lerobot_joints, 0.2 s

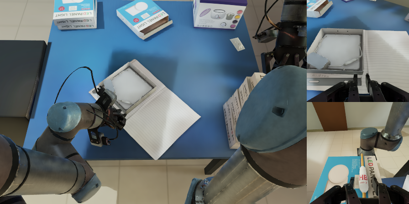R joints 66 -81 87 -54 -104 -14, 356 -391 286, -68 5 -73, 7 100 0, 44. L joints 42 -75 152 -203 -88 -183, 392 77 35, 41 -40 -82, -70 -71 0, 22. Camera 1 -1 854, 48 -5 -88, -2 -100 4
{"right_j1.pos": 65.6, "right_j2.pos": -80.7, "right_j3.pos": 86.9, "right_j4.pos": -54.0, "right_j5.pos": -103.8, "right_j6.pos": -14.1, "right_grip.pos": 50, "left_j1.pos": 41.5, "left_j2.pos": -75.1, "left_j3.pos": 152.4, "left_j4.pos": -202.7, "left_j5.pos": -87.8, "left_j6.pos": -182.6, "left_grip.pos": 25}

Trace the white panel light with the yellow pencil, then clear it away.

{"right_j1.pos": 65.6, "right_j2.pos": -80.6, "right_j3.pos": 87.4, "right_j4.pos": -54.6, "right_j5.pos": -103.7, "right_j6.pos": -14.1, "right_grip.pos": 50, "left_j1.pos": 41.5, "left_j2.pos": -74.1, "left_j3.pos": 152.4, "left_j4.pos": -203.8, "left_j5.pos": -87.7, "left_j6.pos": -182.6, "left_grip.pos": 25}
